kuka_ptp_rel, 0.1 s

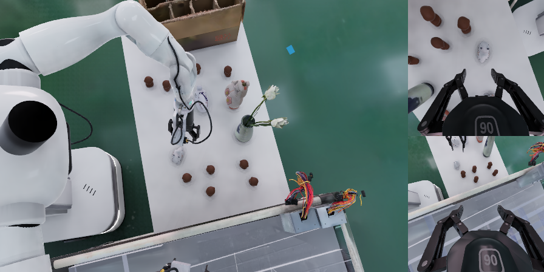R joints 136 -8 -88 73 -65 -93 12, 342 -353 339, 27 44 -85, 94 -32 13, 95. L joints -111 66 121 -61 62 51 -5, 368 94 88, -9 -28 -96, -93 38 -2, 72. Camera 404 -215 1333, 4 24 -97, 99 -15 0

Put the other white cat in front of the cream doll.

R: GRIP(94.5)
L: PTP_REL {A1 0.18, A2 0.32, A3 0.11, A4 -0.48, A5 0.27, A6 -0.47, A7 -0.69}
L: GRIP(72.0)
